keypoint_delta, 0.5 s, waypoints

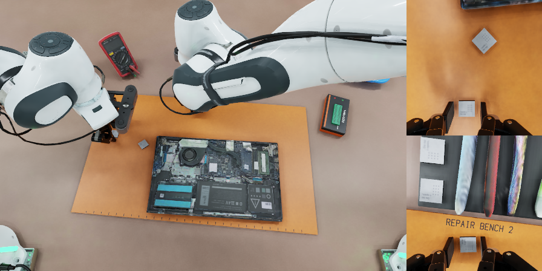R -13 693 430, 0 100 0, 100 0 7, 41. L -265 692 343, 0 100 0, -13 0 -99, 40. Camera 709, 0 90 43, 100 0 0

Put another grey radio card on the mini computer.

R501498499540500503459501497 L500499500500500494501501503
